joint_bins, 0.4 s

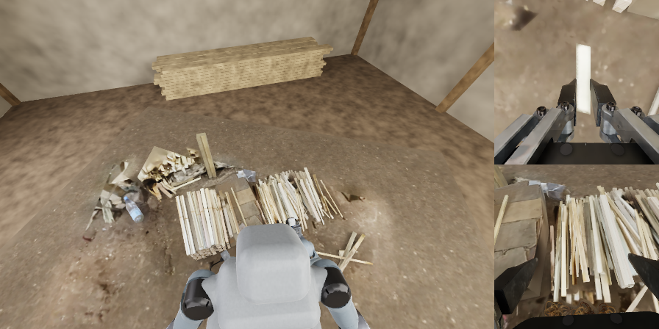R joints -90 66 22 116 22 -27 10, 424 -209 245, 81 12 -57, 14 -99 -1, 101. L joints 87 -64 3 -112 -76 13 -72, 205 181 89, 22 15 -96, 54 -84 -1, 15. Camera -67 44 1472, 63 -2 -78, -7 -100 -3

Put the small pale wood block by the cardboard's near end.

128 128 128 128 128 128 128 255 115 102 142 140 144 141 119 0
